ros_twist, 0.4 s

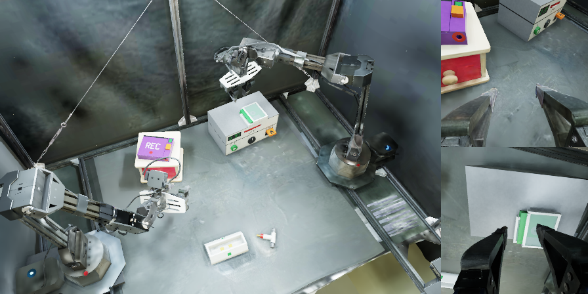R 306 -168 209, 9 1 -100, 25 -97 1, 35. L 94 138 114, 60 -67 -44, -65 -73 22, 48. Camera -480 242 1075, 56 -24 -80, -39 -92 0

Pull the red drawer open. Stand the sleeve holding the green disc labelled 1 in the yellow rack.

right_twist: {linear: {x: 0.082, y: -0.078, z: -0.024}, angular: {x: -0.03, y: 0.18, z: -0.28}}
right_gripper: {position: 0.034}
left_twist: {linear: {x: 0.086, y: 0.078, z: -0.056}, angular: {x: 0.29, y: -0.07, z: 0.40}}
left_gripper: {position: 0.046}
